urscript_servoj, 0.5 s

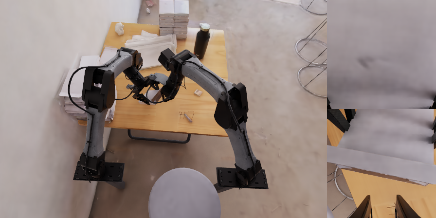R joints 41 131 125 -77 -17 -27, 325 32 123, -11 28 -95, 92 -34 -21, 26. L joints -15 133 109 -82 44 -68, 351 99 89, -37 -62 -69, 86 -50 -2, 86. Camera -143 26 867, 48 2 -88, 4 -100 0
servoj([0.7105, 2.2939, 2.1787, -1.3506, -0.2907, -0.4665]) # right
rq_move(188) # right
servoj([-0.2564, 2.3254, 1.9046, -1.4375, 0.7652, -1.1915]) # left
rq_move(30) # left

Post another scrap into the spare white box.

servoj([0.5957, 1.8722, 1.5883, -0.9893, -0.2428, -0.3966]) # right
rq_move(187) # right
rq_move(38) # left
